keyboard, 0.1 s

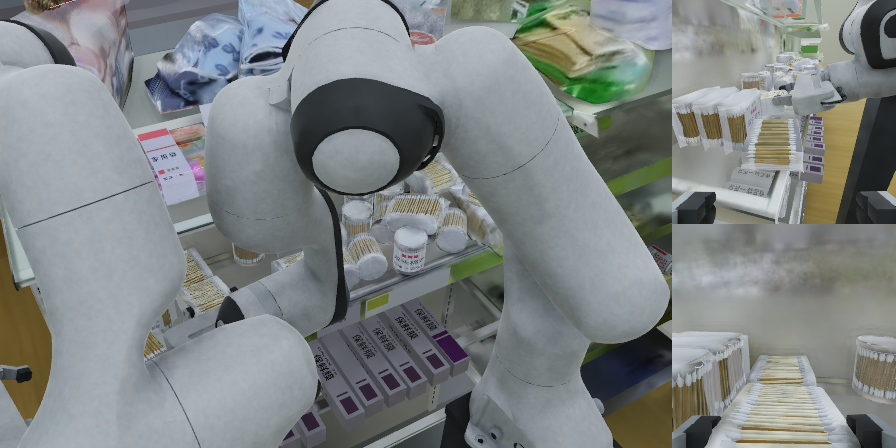R -201 756 713, -55 22 81, 83 -1 56, 70. L -413 726 515, 68 41 60, 66 0 -75, 77. Camera 805, 0 64 77, 100 0 0

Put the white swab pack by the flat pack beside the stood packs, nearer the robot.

R> d1 f2 s1 x5
